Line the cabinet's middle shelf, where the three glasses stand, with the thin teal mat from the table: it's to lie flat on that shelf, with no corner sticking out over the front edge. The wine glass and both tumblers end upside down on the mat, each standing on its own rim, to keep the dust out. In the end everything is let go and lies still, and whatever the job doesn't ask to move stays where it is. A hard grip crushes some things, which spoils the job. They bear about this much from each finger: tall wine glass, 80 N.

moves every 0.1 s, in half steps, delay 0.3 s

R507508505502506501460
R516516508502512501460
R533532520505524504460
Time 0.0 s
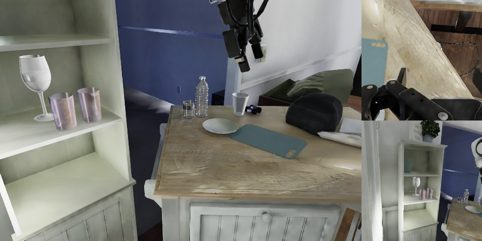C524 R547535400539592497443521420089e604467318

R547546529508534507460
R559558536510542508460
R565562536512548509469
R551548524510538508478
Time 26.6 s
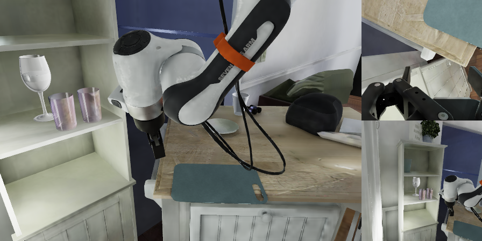C524 R482591403504587550534546418079e573471338

R427460516534462464500
R425460516534464464500
R426458514536464463500
R427458512538466463500
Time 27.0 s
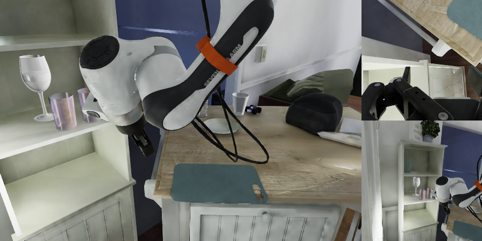C524 R471587402505579562557548434079e567474339

R427456510540466464500
R425456509540468464500
R425454509540468464500
R424452509540468464500
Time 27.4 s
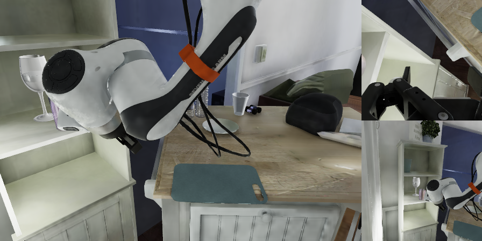C524 R461582400503567574575547454079e561477339

R424452509540468464500
R422450506540470464500
R422450506542470465500
R423450504541470467500
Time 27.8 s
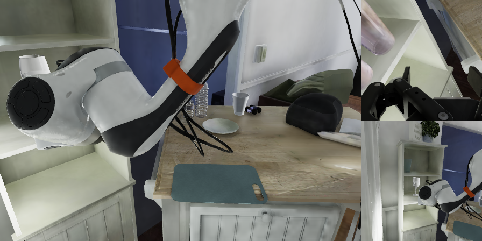C524 R451577397499553585588540476079e554480338

R423450504541470467500
R427450506541472467500
R444458510534480475500
R450460512530482478500
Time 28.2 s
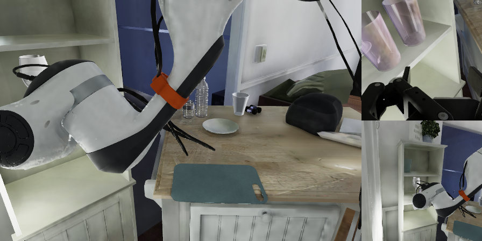C524 R440572394490539592596528498079e548484337

R454462514527484481500
R458460514526486482500
R463462513526488484500
R473468515520492488500
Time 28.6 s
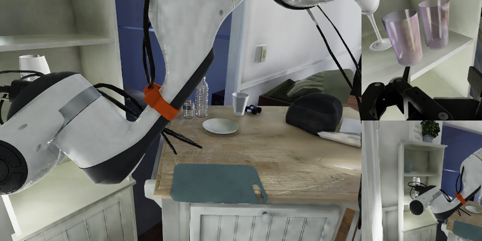C524 R432569391482528594598516514079e545486336

R476470516519494490500
R476472516519494490500
R474470516519494490500
R474472516519494490500
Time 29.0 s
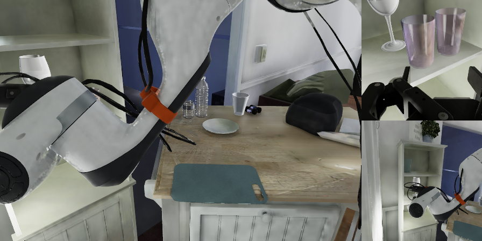C524 R428567390477523594597509522079e544487335

R474470516519494490500
R478472517518496492500
R483476517516498493500
R486478518512500496500
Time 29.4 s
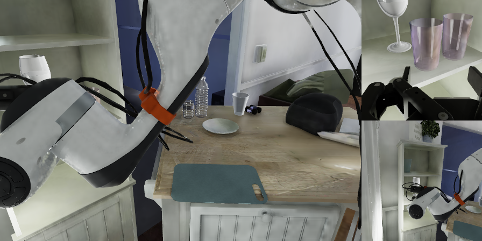C524 R425565389474520594596504526079e543487335

R490478520512500496500
R492478520512502498500
R492478520512502498500
R492484516509502499500
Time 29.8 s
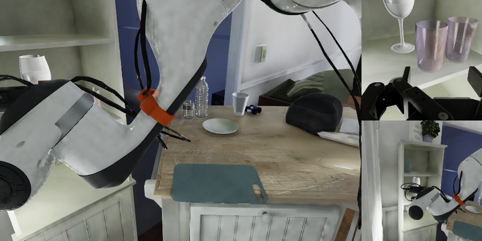C524 R424565389472519594596502528079e543488335

R494490510
R497496503
hold
hold
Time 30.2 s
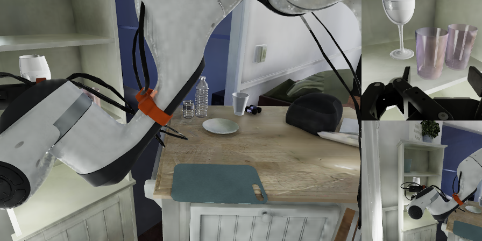C524 R423562391473515595596500527079e542488335

hold
hold
hold
hold
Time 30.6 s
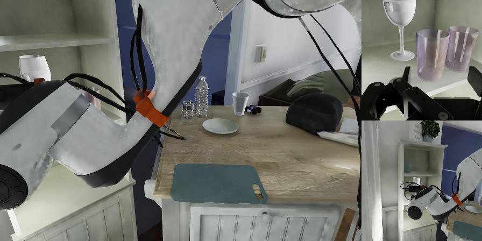C524 R423562391473514595596500527079e541489335

R495502519
R488506536498502499500
R478510562
R467518579498504499500
R468520565
R467524568
R467524567
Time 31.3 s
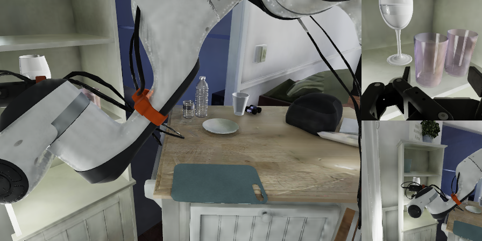C524 R422561396475513596597499525079e541490336

R472520555494496500500
R475518552494496500500
R477516547494496500500
R480512533
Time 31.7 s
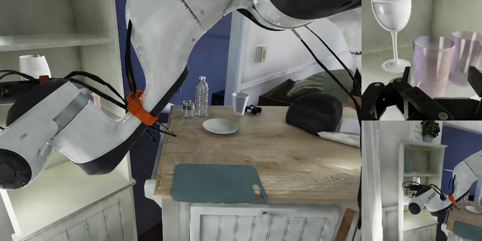C524 R419563406477512597597499523079e537494339

R479514531
R480514529
R484514524
R486512518
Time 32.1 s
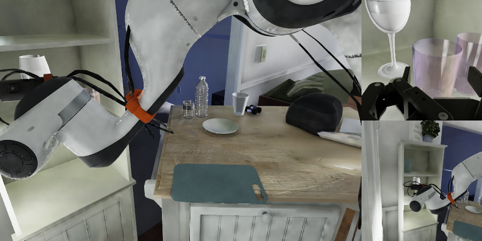C524 R417564413477512597597499523079e536496342

R489512513
R491510507
R491510505
R491510505496496500460
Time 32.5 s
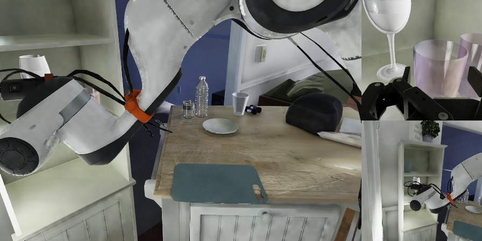C524 R416565415477513597597499523079e535498343

R491510505496496500460
R493508506496498500460
R496506505498498499460
R497504501498500499460
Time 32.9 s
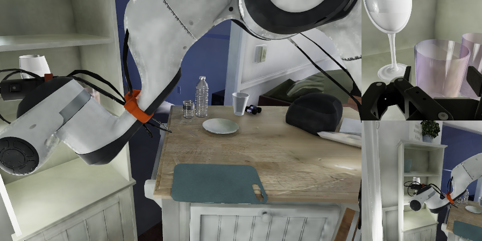C524 R416565416476513596597499524072e535498343

R499504497498500499460
R499504497498500499460
R500504496
R501504496
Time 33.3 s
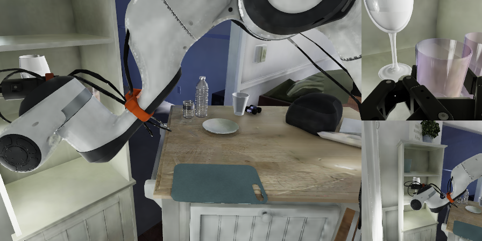C524 R415565417476514596597499525062e535498344

R501504496
R501504498
R501498498
R501492498
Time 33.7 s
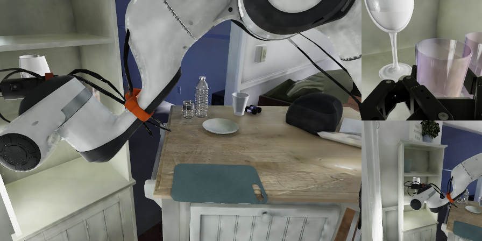C524 R415565416475514596597499525062e535498344

R503482499
R502472501
R504472501
R506474502
R507476503
R509478504
R509478504
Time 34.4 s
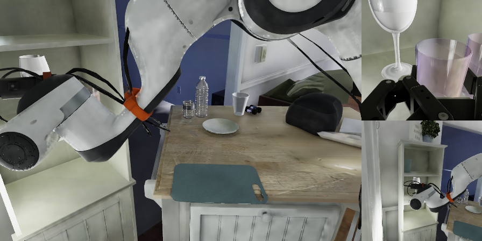C524 R414565416475515596597499526062e535498344

R509478504
R509480504
R508482501
R508488501
R507496498
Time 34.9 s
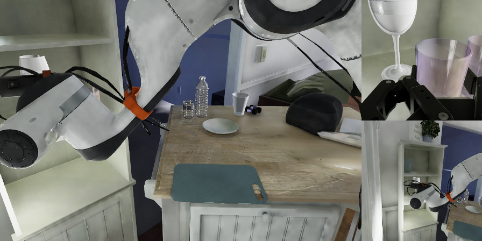C524 R414564416475515596597499525062e536498344

R507502498
R505506498
R504504500
hold
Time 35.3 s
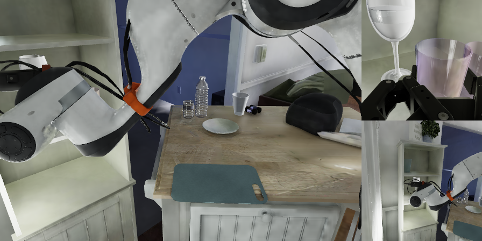C524 R415561416476515596597500525062e536497344

hold
hold
hold
hold
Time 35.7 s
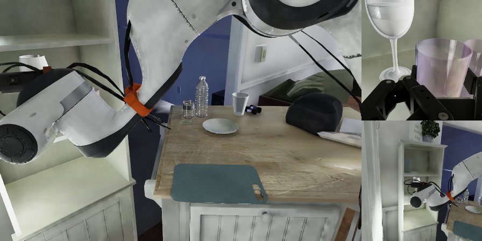C524 R415562416476515596597499525062e536497344

hold
hold
hold
R504500480
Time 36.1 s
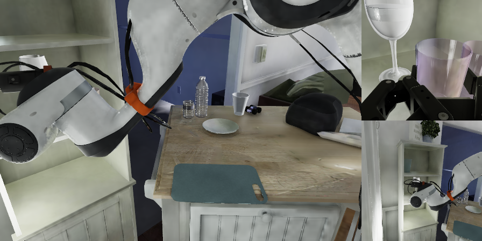C524 R415562416476515596597499525062e537496343

R508500462
R515498435
R525496415
R530492413
R534490408
R536490409
R538490410
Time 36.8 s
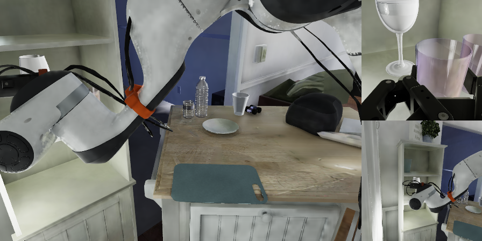C524 R416563408474516595596499527062e538495340

R533490433
R529506436503500503490
R528522436503498503490
R525534430503496503490
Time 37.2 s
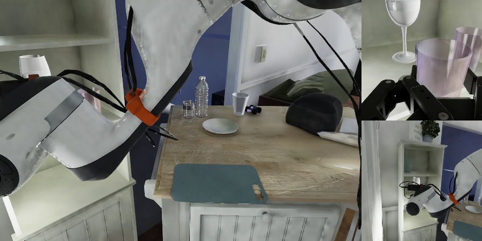C524 R419562394474516595596499527062e539491336

R517554440504492501490
R509568454504486501490
R501578470505482504490
R493560486505486504490
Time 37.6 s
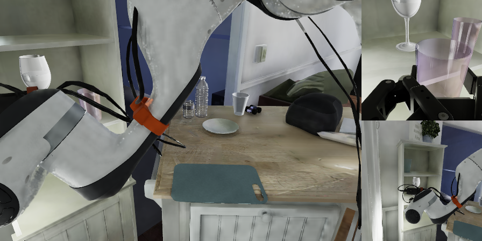C524 R422567384471516594596499529062e540490333

R485570490503484503490
R478576489503482503490
R475588488500478504490
R476572490500484504490
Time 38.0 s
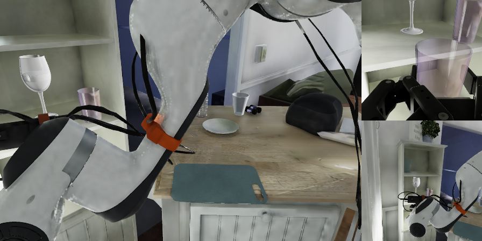C524 R425577379465516592593498535062e539491332

R476576490501482503490
R473580487503480503490
R472590485502478505490
R477574489500482504490
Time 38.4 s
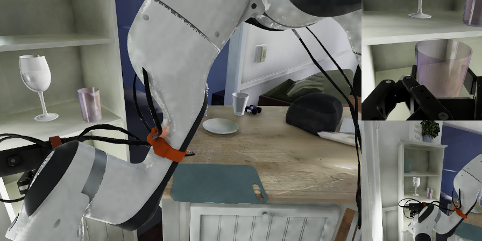C524 R424588378458516589590498543062e536494333

R475578486500482504490
R472580483500480504490
R471588480500478504490
R474572483500482504490
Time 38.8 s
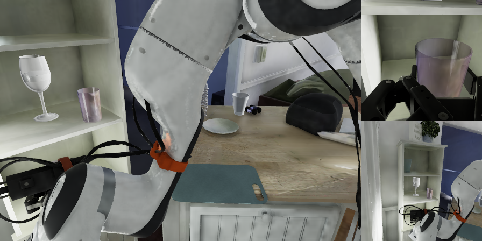C524 R423600377450516585586498551062e533499334

R466576493502482505490
R457578500502482505490
R448580505500480504490
R432568525500484504490
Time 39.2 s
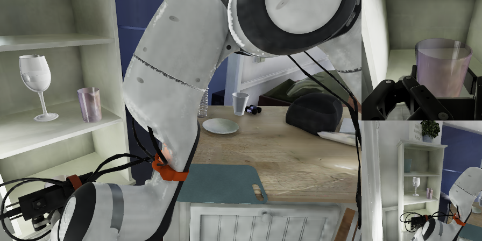C524 R422611375443516581582498558062e529504335

R418554543500488504490
R418536545500492506490
R413526556500496506490
R413522562498496506490
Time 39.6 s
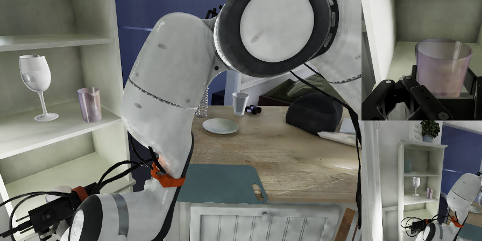C524 R419620378437516576577498564062e526510336

R423520553
R429518549
R435518545
R436518542
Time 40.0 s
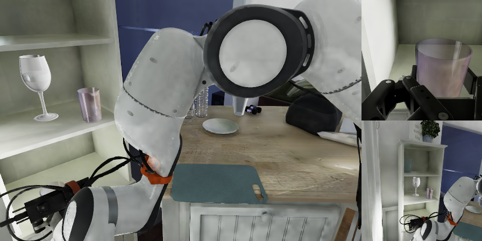C524 R410622386436515575576500565062e523516339

R439518540
R450518530
R456522524
R462524519
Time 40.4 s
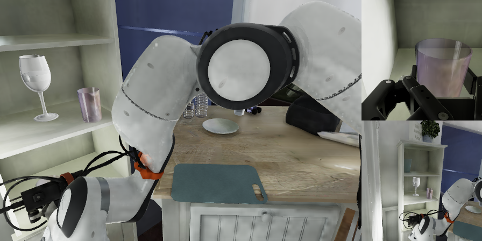C524 R404622393435516575576501565062e522521342

R466528515
R471532512
R475534509
R478534506
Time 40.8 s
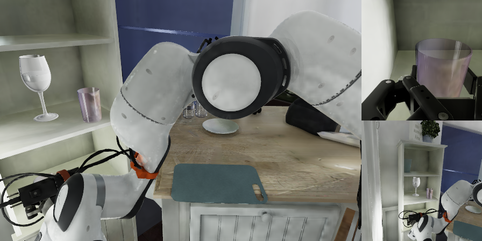C524 R400623396435516575576501565062e521525343

R481530503
R481530503
R484530502
R484528502
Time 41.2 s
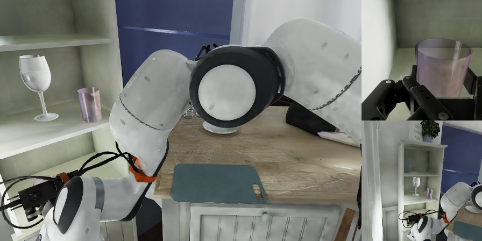C524 R399626397435516575576501565062e520528344

R484522502
R482518502
R484514502
R484514502
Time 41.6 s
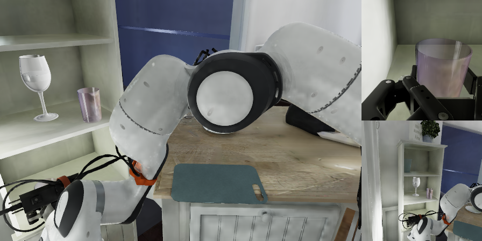C524 R399628397435516575576501565062e520529344

R484514502
R484514502
R486514503
R492514503
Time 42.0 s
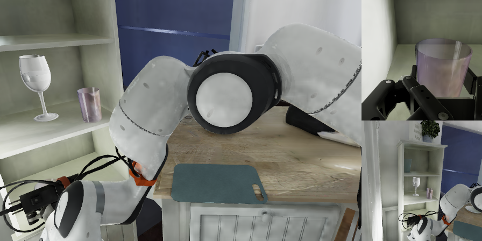C524 R399628397435516574575501566062e520530344

R497514501
R502514501
R505514498
R507514498
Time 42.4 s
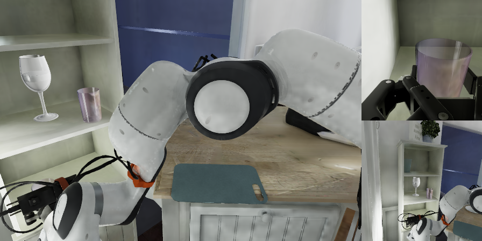C524 R396628397434514574575500567062e519532344

R508514497
R508514497
R508512497499502497524
R507510498499502497524
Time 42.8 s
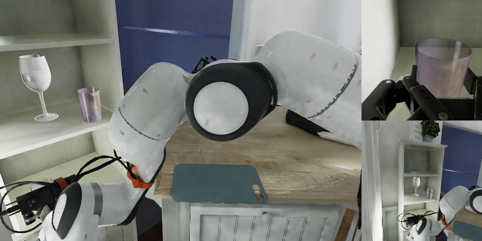C524 R396628397434513574575500567062e519533344

R505508498499502497524
R503500499498502499517
R500486500500502500508
R497478501
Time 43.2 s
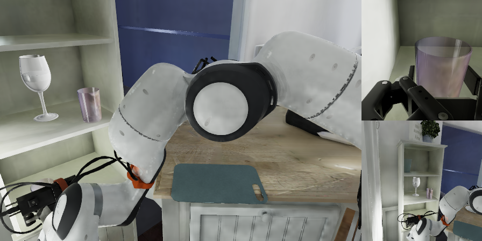C524 R396630397434514574575500567072e519533344

R509474488
R523474475
R544470453
R564462437
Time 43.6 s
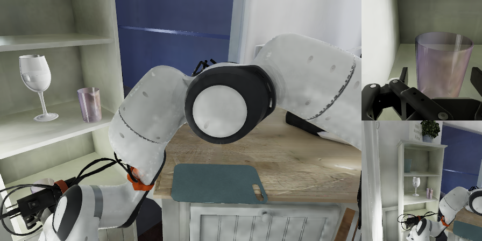C524 R396630397434514574575500566085e519534344

R568454437
R578444432
R588438434
R596436437
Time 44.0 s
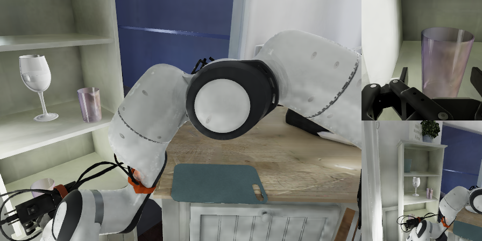C524 R398631391434515574574499567085e519532343

R609410453499510504500
R618386469499514504500
R600396486499512502500
R595380510499514502500
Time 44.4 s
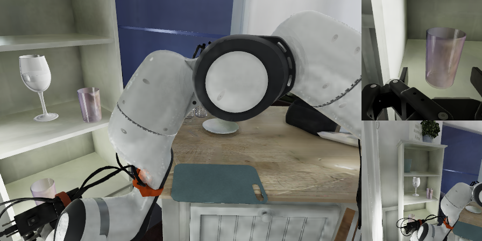C524 R405627382434515573574498567085e521523339

R595368531499518502500
R599354548501522503500
R585384540502518501500
R588380543502518501500
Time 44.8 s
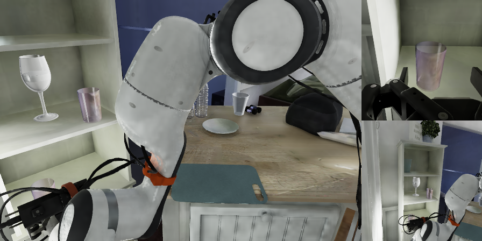C524 R414616379437515576577499564085e526510337

R592380545501520498500
R598368552501522498500
R584392537501518498500
R586388538499518497500
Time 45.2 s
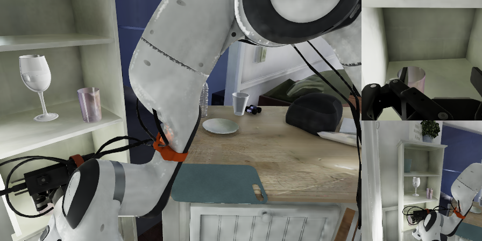C524 R421600385443514581582501558085e533499337

R590386540497518497500
R592376551497520497500
R594366561497520497500
R577388571496518499500
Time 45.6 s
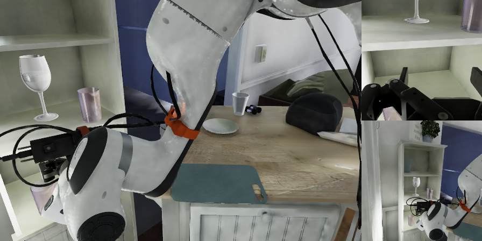C524 R427585391450513586586500551085e542489336

R559418573496514499500
R545448567494510498500
R536470555494508498500
R523482546496506499500
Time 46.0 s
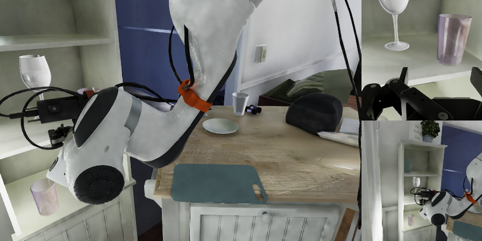C524 R434568400457512589590500544085e551482336

R516486536496506499500
R510490530
R507494526
R505498526
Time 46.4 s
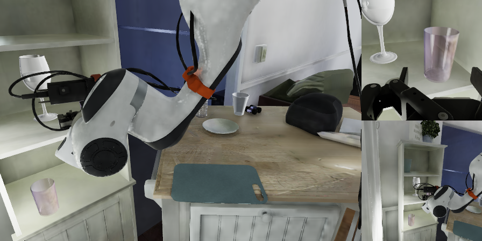C524 R436564409459513590591500541085e554480338

R505498526
R505498526
R505498526
R505496519
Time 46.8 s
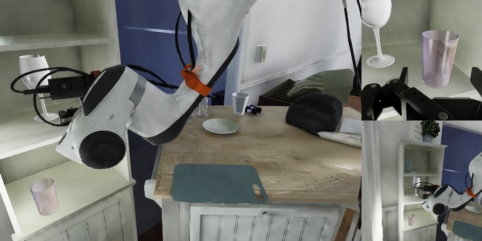C524 R435564412460513591592499540085e553481339

R507496514
R510494508
R510494506
R510494506
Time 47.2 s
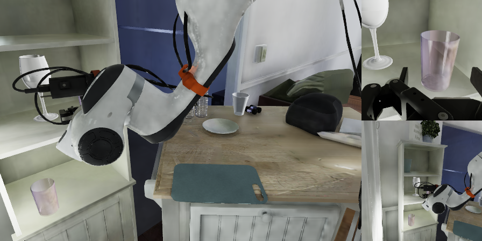C524 R434564415461514591592500540085e552482340

R510492506
R511492504
R510492502
R508492497
R507492494
